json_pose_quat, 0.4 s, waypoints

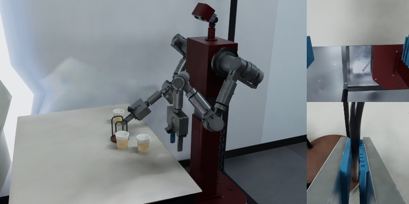R 500 -52 83, 81 -5 -58, -6 -100 0, 6. L 366 383 133, 0 -3 -100, -1 -100 3, 74. Camera 946 1680 857, -32 -88 -34, -94 34 0
{"right": {"position": [0.500, -0.052, 0.083], "rotation": [0.015, 0.890, -0.028, 0.455], "gripper": 0.006}, "left": {"position": [0.366, 0.383, 0.133], "rotation": [0.014, 1.000, -0.007, 0.002], "gripper": 0.074}}

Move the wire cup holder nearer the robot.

{"right": {"position": [0.461, -0.054, 0.121], "rotation": [-0.066, 0.880, 0.123, 0.453], "gripper": 0.000}, "left": {"rotation": [0.014, 1.000, -0.007, 0.003]}}
